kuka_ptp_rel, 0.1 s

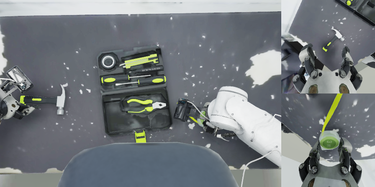R joints -64 -34 43 -118 -43 -20 87, 274 -245 79, -1 0 -100, 94 -34 -1, 61. L joints 101 -53 -106 -118 50 -45 -65, 360 337 177, 46 -30 -84, -75 -64 -18, 90. Camera 183 -12 1067, 19 -1 -98, -4 -100 0

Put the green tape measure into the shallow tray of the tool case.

R: PTP_REL {A1 3.30, A2 -1.55, A3 -4.14, A4 0.34, A5 -0.34, A6 0.40, A7 0.00}
R: GRIP(19.6)
L: PTP_REL {A1 -2.14, A2 3.70, A3 4.15, A4 1.59, A5 0.02, A6 -0.24, A7 0.65}
L: GRIP(80.6)
